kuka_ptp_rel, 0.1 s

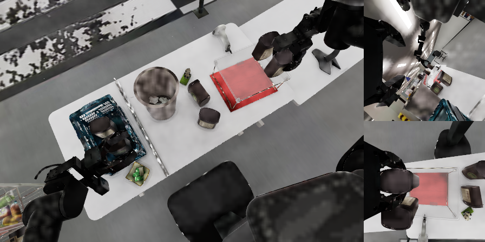R joints 61 -99 -43 -91 -10 13 67, 398 -534 216, 0 1 -100, 99 -12 0, 65. L joints -59 70 -82 -91 -91 -8 71, 400 165 344, -3 -100 0, 82 -3 -57, 96. Camera 208 104 956, 25 -16 -95, -54 -84 0

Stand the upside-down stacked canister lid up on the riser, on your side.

R: PTP_REL {A1 0.14, A2 0.00, A3 0.06, A4 0.16, A5 -0.03, A6 -0.09, A7 -0.10}
R: GRIP(49.7)
L: GRIP(96.6)
